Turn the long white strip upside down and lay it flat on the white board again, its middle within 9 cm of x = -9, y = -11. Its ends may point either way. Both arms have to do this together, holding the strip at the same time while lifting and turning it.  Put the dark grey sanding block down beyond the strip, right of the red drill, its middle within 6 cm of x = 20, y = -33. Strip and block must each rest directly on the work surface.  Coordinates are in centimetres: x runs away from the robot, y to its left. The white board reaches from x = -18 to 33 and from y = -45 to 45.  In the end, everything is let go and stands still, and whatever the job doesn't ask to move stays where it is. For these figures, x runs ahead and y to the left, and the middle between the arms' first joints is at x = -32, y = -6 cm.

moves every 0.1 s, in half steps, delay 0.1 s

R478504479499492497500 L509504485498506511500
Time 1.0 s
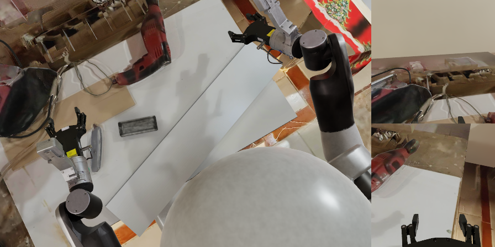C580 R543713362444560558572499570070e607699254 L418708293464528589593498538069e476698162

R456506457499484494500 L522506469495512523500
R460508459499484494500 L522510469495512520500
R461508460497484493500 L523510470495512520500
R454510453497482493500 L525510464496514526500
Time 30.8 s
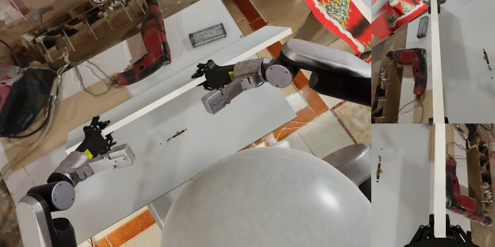C580 R510704317431572508457450575017e631656287 L451705284529572563544549425016e435686168

R500470488471498487490 L502472489471498487490
R505474477469498486490 L507478481472500485490e424432524
R509478470469498486490 L510484473472500485490
R509484466469498486490 L510490469471498487490
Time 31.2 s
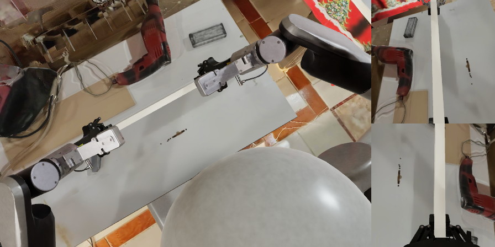C580 R513701313441580490452476584017e625660292 L454702279539580546549524416016e422676175

R512488465467498485490 L513494468469498486490e448428513
R510488464467496485490e481484528 L511494467470498484490e454428514
R510488464467496485490e482478529 L511496467470498484490
R515490464467498485490 L515500467470500484490
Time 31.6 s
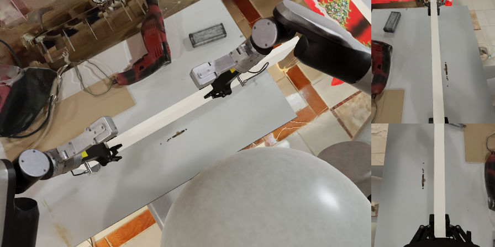C580 R517701304454582467450507586017e621659298 L459701270552582524551493414016e412662178

R516498463467498485490 L516506466468500483490e475446518
R515504460467498485490 L516512463467498485490
R517506461468498483490 L517514461468498483490
R522514457467498482490 L522522457468500483490
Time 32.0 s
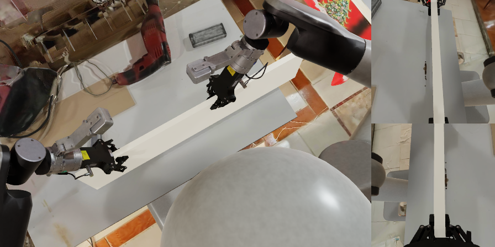C580 R521704297464578450453531582017e618655301 L463704262562579507549469418016e409655181

R524518454467498482490 L524526454468500483490
R512508472480498490490 L514516473483500490490
R510510480484498492490 L509518482485500491490
R510518476477500491490 L511524479480500487490e495486520
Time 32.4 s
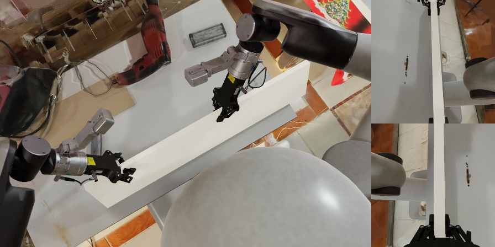C580 R525709290472572437457549575017e617651304 L467708255569572494545451425016e408652183

R511520474477500491490 L512528477479500489490
R503506488488498497490 L505514489489500495490
R499504494490498496490 L501514494491500495490
R499508494489500495490e482488515 L500518496490500494490e496488518
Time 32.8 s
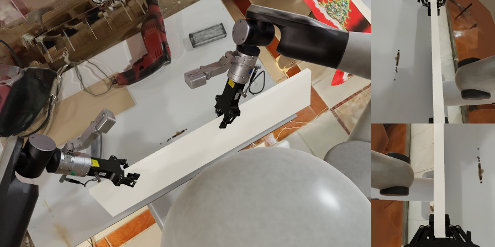C580 R527713287476567429460560570017e614650306 L469713252574566486541440431016e407651186

R499510494488500497490 L500518496490500494490
R498504499489498498490 L499512497490500496490
R498502496489498498490 L500512496491500495490
R498504496492500498490 L500512496493500496490
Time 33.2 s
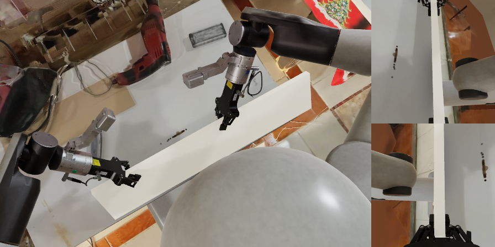C580 R527716286479562425462566565017e611649308 L470716251576562482538434435016e407650190

R498504496492500498490 L500512496493500496490
R500506496490500496490 L500512496493500496490
R499502497494498499490 L501506498
Le498490508
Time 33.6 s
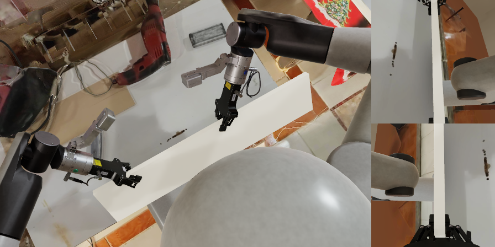C580 R527718285480560422464569562017e609649309 L470719250578559479537430438016e407649192

R498496499 L498498503e497488505
R497494501 L498496503
R498494499 L498496503
R498496499
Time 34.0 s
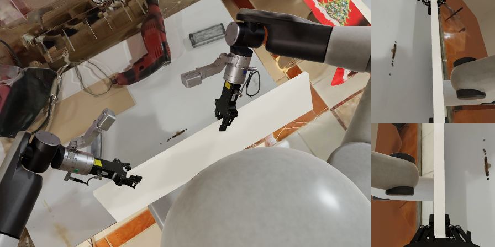C580 R527718286480560422464569562017e608648310 L470719250578559479537431438016e406648193

R498496499
R498496499
R499496497
R499496497
R499496497
R499496497
R499496497
R496502502499500502504 L497506505500500500504
R494508506 L495512509
R492512509 L494514510
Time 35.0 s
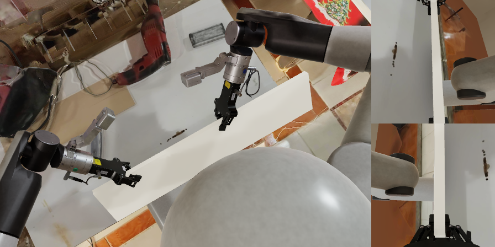C580 R527718287480559422463569562017e607648310 L469719251578559480537431438017e406648194

R494514510 L494514510e499488521
R494516510e480486514 L495514511e497482524
R493518512e478482512 L494516513
R493520515 L494518513
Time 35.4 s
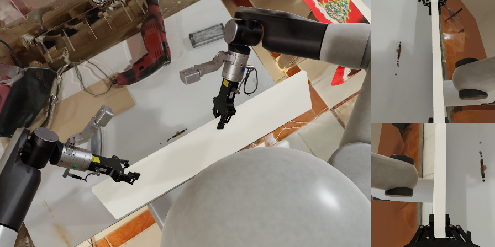C580 R526720288480557421463571561018e605648311 L468721253578558479536429439018e406647197

R492520516 L494518513
R493522515 L494520513502500504504
R491524515503500499504 L494522513e500486526
R492524514e477488511 L494524510e501484529
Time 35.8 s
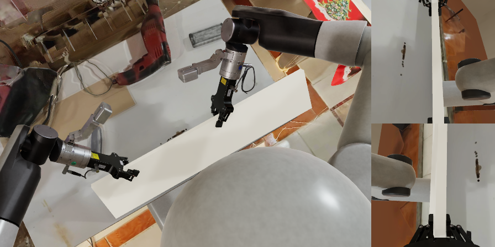C580 R525722290480557420463571560020e602647313 L467722255579558480536430439021e407647200

R492524514e477484511 L494524510502502504504
R493526515507500500500 L494524510
R494526513506500499504 L495524509
R494526513 L495524509500500504504
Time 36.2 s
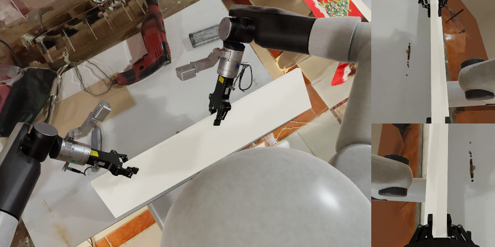C580 R524724291480557420463571560023e598646314 L466725257579558480536430438025e407645204

R494526513 L496526507e505492526
R495526511504500500504e479490508 L496526507e504490528
R495526511e478488510 L494526506502502504504
R496528510506500499500 L498528503
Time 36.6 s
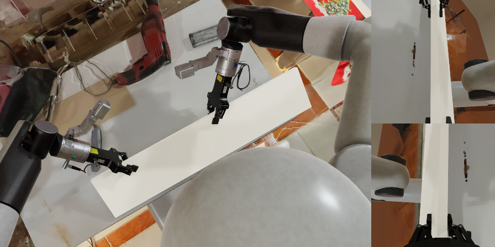C580 R522727293479557420463571560026e595646315 L465727259579558480536430439028e408644207

R499530506506500499504 L499528502
R500530504 L498528499500502504504e505498522
R501528503 L499528497e505496522
R502524501504500498504e482492506 L499524497
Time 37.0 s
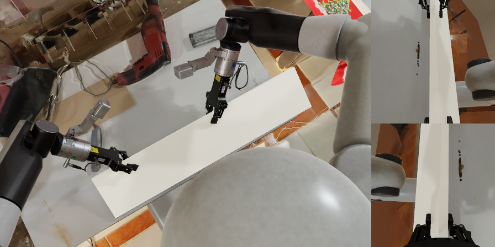C580 R522730294479558421463570561029e593646316 L465730260578559480537430438031e408645210

R502524501e480490506 L499524497501502503504
R502524504 L501524498
R502520504 L501522498
R503516502501500498504 L500518496e503494514
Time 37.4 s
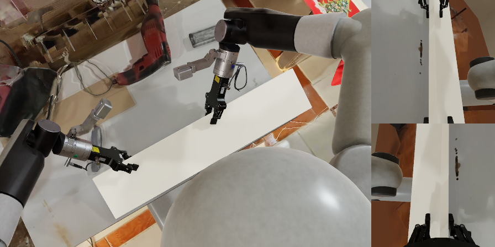C580 R522732294479558421463570561030e590645317 L465733260578559480537430438033e409645212

R503512502 L500514496499500502504e503492511
R502510501 L499512494
R502508501 L500510496
R502508501 L499510497
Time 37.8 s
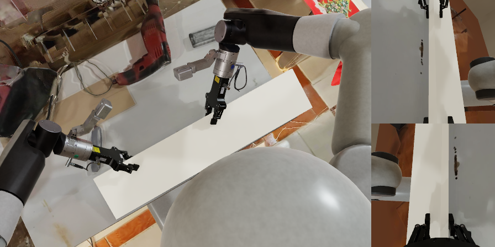C580 R522733294480558421463570561031e590645317 L465733260578559480537430439034e409644213

R502508501 L498510496
R502508501 L500510496
R502508501 L500510496
R502508501 L498510496
R502508501 L499510497
R502508501 L500510496
R502508501 L500510496
R502508501 L498510496
R502508501503500499514 L498510496501502503514
R502508501503500499508 L500510496501502503508
L503504495
R498496499 L503504495
